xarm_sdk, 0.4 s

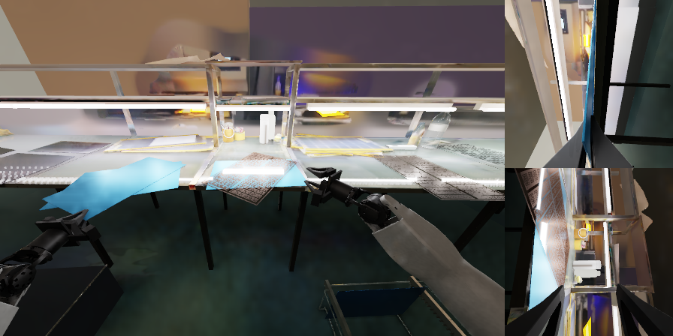R 653 -139 97, 78 62 3, -3 -2 100, 54. L 562 624 4, 100 7 3, 3 1 -100, 3. Base. Camera 147 60 382, 89 0 -45, 1 -100 0
right.set_servo_cartesian([652.7, -139.4, 97.4, 88.3, 0.2, 128.7])
right.set_gripper_position(506)
left.set_servo_cartesian([561.6, 623.7, 3.6, -88.0, 0.2, -86.2])
left.set_gripper_position(29)
base.move(0.0, 0.0, 0.0)

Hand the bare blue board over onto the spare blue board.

right.set_servo_cartesian([652.7, -139.3, 97.5, 88.2, 0.3, 128.7])
right.set_gripper_position(511)
left.set_gripper_position(469)
